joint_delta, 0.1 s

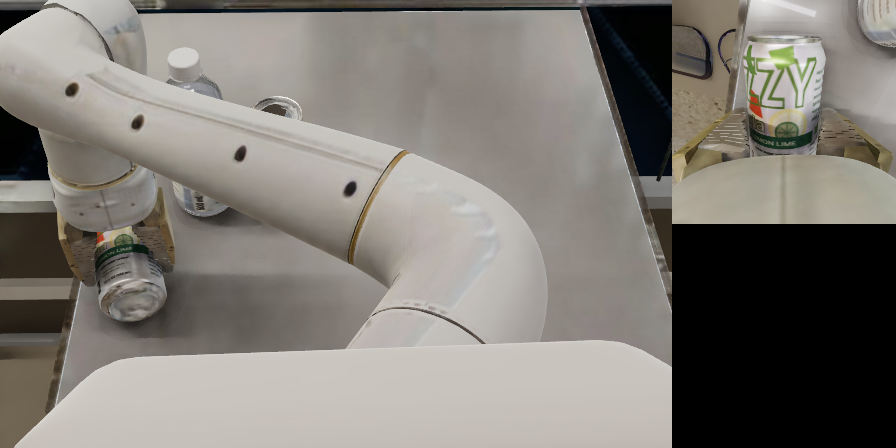R joints 44 19 15 66 -4 97 47, 545 196 32, 0 0 -100, 23 -97 0, 62. Camera -5 12 756, 64 -3 -77, -4 -100 0

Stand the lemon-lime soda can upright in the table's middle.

R500500500500500500500494
